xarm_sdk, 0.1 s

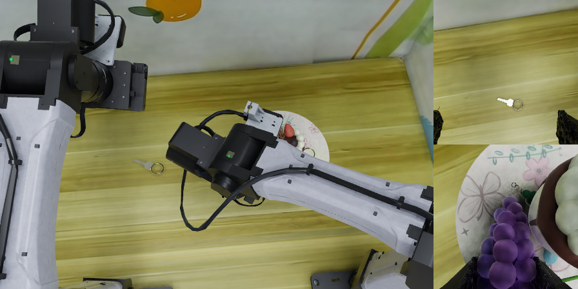R 233 -32 124, 43 -25 -87, -46 -89 3, 41. L 324 189 259, 42 -9 -90, -17 -98 1, 87. Camera -10 52 834, 36 -3 -93, -8 -100 0
right.set_servo_cartesian([233.5, -31.8, 124.3, 178.0, -29.7, -26.5])
right.set_gripper_position(370)
left.set_servo_cartesian([323.5, 188.5, 258.5, 179.2, -25.4, -9.6])
left.set_gripper_position(784)

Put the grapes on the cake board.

right.set_servo_cartesian([238.2, -25.4, 121.2, 179.7, -29.5, -27.8])
right.set_gripper_position(238)
left.set_gripper_position(796)
